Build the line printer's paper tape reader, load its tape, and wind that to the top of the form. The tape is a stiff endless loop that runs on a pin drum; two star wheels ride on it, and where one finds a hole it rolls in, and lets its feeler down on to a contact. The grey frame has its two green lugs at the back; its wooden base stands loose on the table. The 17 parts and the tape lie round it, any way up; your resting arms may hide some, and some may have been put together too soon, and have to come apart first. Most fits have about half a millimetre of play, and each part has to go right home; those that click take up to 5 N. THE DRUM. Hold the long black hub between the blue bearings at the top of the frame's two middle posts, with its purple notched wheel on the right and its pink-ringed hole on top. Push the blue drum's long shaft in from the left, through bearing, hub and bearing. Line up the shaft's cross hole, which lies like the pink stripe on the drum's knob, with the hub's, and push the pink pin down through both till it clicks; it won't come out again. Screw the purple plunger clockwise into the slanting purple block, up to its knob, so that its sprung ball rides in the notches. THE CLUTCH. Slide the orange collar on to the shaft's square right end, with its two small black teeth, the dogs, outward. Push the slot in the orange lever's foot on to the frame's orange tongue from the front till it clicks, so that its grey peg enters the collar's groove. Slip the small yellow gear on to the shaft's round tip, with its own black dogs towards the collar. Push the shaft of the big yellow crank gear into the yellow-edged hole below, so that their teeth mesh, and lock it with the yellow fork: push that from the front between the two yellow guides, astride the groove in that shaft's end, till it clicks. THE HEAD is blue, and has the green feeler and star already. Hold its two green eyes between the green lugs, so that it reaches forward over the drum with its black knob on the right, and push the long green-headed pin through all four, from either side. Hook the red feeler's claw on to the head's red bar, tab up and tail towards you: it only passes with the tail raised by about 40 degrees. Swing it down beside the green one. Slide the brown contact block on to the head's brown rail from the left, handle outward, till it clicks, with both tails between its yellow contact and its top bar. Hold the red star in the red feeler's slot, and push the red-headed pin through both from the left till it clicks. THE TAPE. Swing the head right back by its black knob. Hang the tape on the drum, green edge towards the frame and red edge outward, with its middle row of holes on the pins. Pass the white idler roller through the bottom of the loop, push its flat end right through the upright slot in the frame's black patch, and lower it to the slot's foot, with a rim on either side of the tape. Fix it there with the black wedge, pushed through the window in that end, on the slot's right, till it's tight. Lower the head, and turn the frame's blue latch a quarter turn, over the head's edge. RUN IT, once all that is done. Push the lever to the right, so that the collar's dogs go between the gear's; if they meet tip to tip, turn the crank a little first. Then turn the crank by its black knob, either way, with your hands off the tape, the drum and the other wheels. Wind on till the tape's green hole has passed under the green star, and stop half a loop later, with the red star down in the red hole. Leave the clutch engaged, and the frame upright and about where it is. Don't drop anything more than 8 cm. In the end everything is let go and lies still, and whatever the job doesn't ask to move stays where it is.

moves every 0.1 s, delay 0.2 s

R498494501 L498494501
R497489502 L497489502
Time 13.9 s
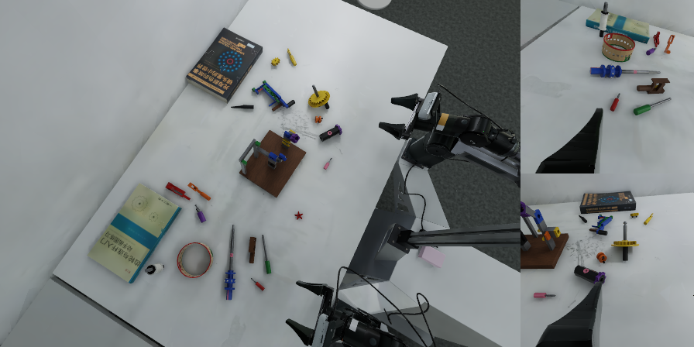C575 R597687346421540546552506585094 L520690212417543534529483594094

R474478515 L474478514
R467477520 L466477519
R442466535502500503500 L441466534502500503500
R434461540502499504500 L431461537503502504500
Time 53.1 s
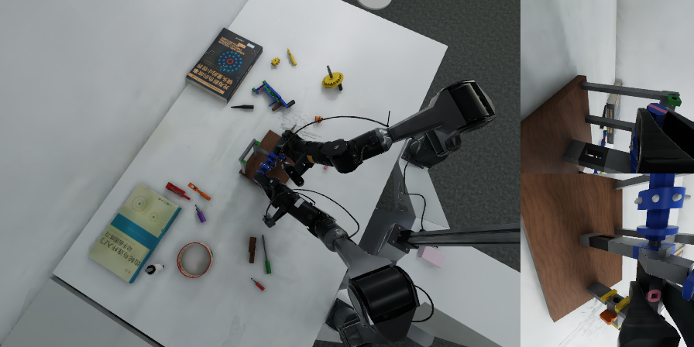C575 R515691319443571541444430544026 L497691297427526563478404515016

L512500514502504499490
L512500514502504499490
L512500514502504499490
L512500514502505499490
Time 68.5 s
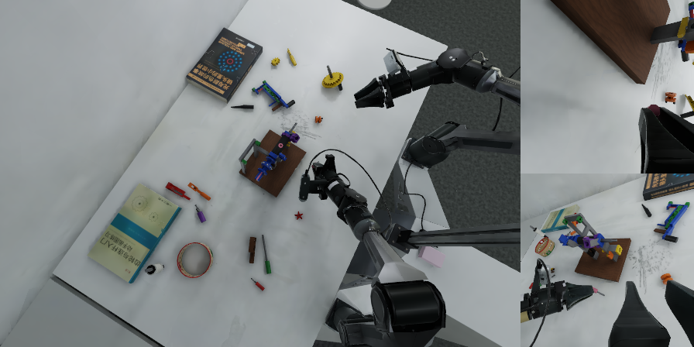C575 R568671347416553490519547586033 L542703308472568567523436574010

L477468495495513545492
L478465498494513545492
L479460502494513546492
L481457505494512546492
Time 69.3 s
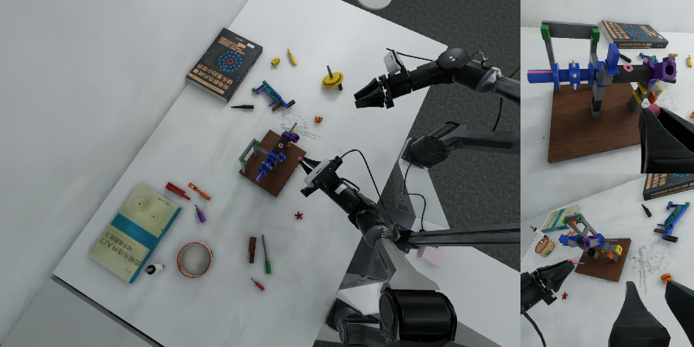C575 R568671347416553490519547586033 L529682309440532573577499564010

L487486512498504525492
L485503513499502515492
L485510512501501507492
L487510510501501503492
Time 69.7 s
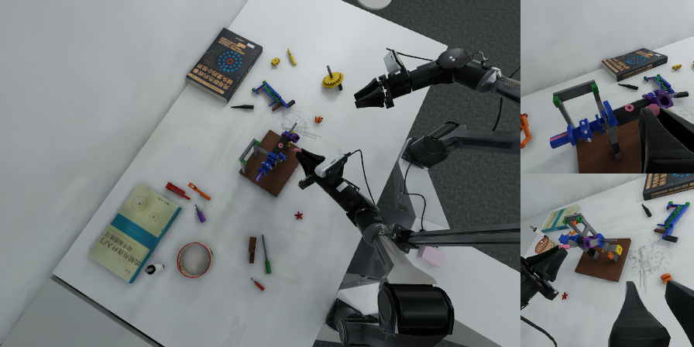C575 R568671347416553490519547586033 L527679312437518576578522559010

L491503507
L495498505
L497496503
L497496502
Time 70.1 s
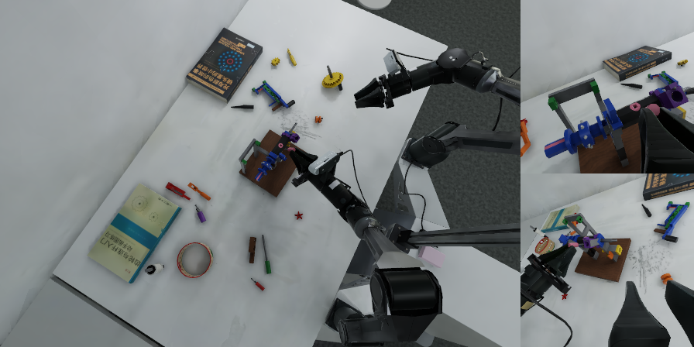C575 R568671347416553490519547586033 L524682314437518576578524559010

L497496502
L497496502
L498497502
L499498501
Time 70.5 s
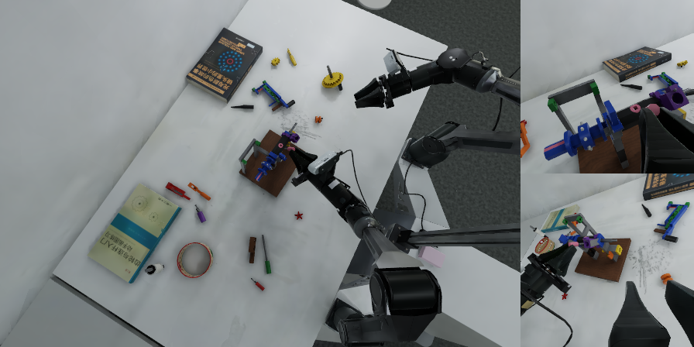C575 R568671347416553490519547586033 L524682314437517576578523559010

hold
hold
hold
L501501500502500502492
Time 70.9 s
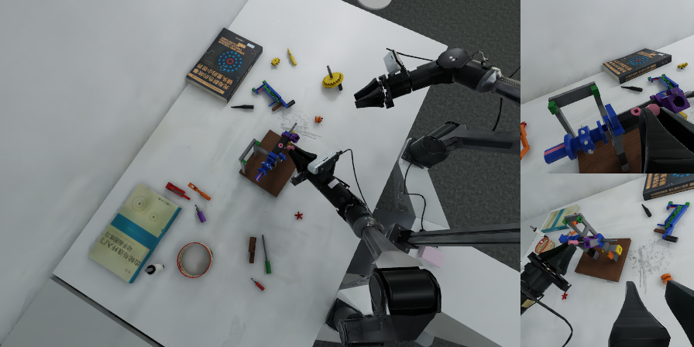C575 R568671347416553490519547586033 L523681314437516576578523559010

L502501499503500504492
L503502498504500506492
L504503497504500507492
L505505497503501506492
L506505498502501505492
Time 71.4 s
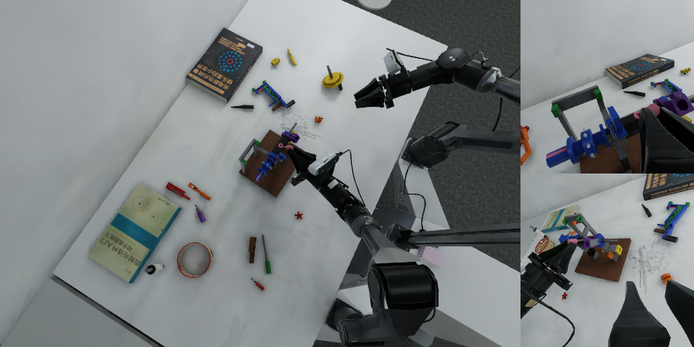C575 R568671347416553490519547586033 L522681314436508576575525561010

L507505498500502503492
L507505498498502502492
L507506497497502502492
L507506498497503502492
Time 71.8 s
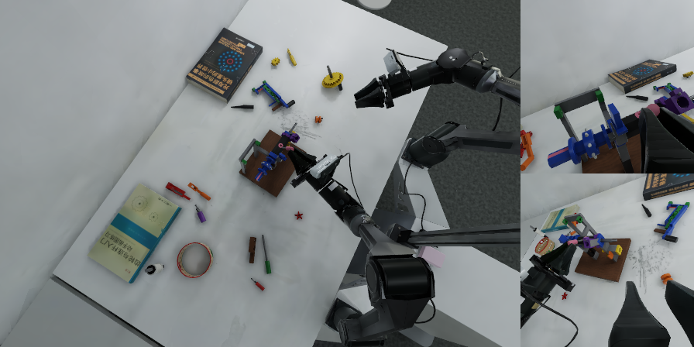C575 R568671347416553490519547586033 L523682314436505577575527561010

L506505498497502502492
L506505498497502501492
L505504498497501501492
L505504498
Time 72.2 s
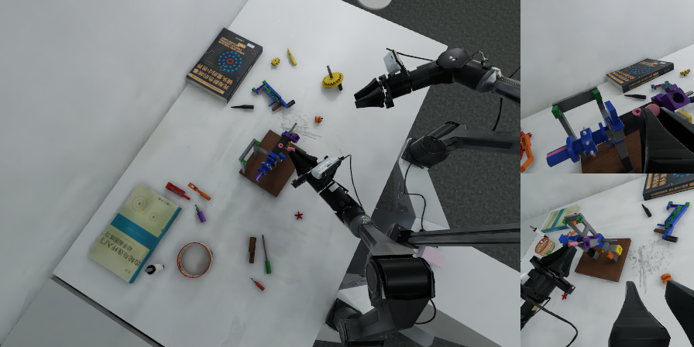C575 R568671347416553490519547586033 L524682313437505578575528559010

L504504499
L504504499
L503503499
L502502499
hold
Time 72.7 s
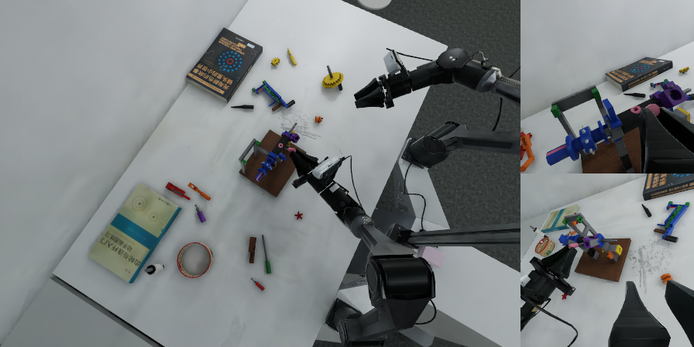C575 R568671347416553490519547586033 L525683313438506578576530558010

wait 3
L500500500
L501500500
hold
L501500500
hold
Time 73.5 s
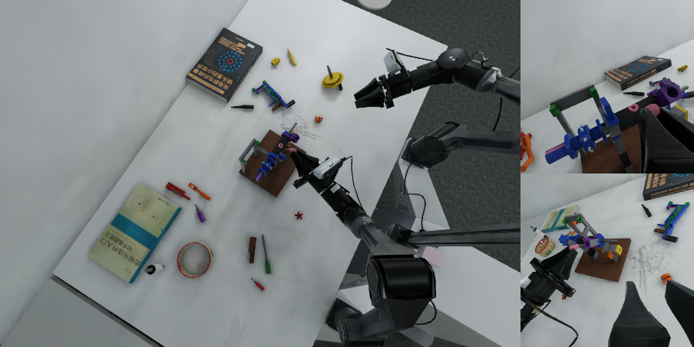C575 R568671347416553490519547586033 L525683313438506578576531558010

L501500500
hold
hold
hold
hold
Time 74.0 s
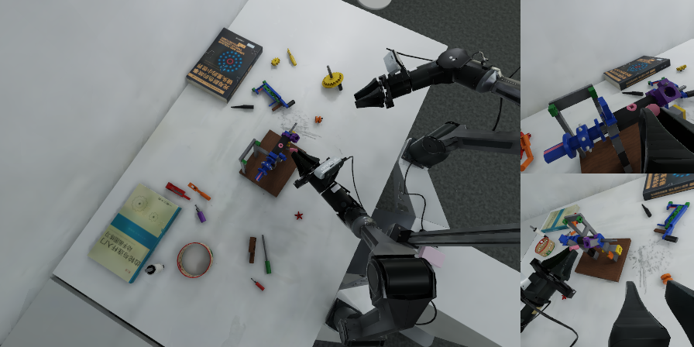C575 R568671347416553490519547586033 L526684313438506578576531558010

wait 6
L499500500
hold
L499500499501500499491
hold
hold
hold
hold
hold
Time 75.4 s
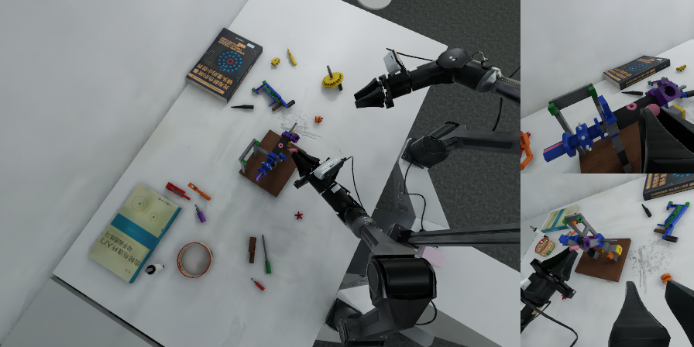C575 R568671347416553490519547586033 L526684313438506578576530558010

L499493503503500499491
L499486506505501498491
L498475510509502497491
L498466514512503496491
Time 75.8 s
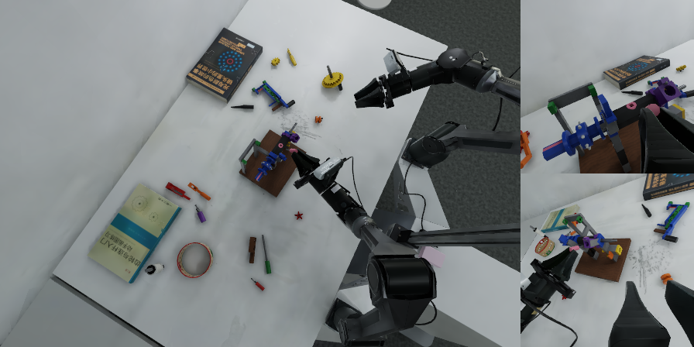C575 R568671347416553490519547586033 L526682313438505578576527559010

L500455519515506494491
L502448523518509493491
L514445531518517486491
L525445538517523480491
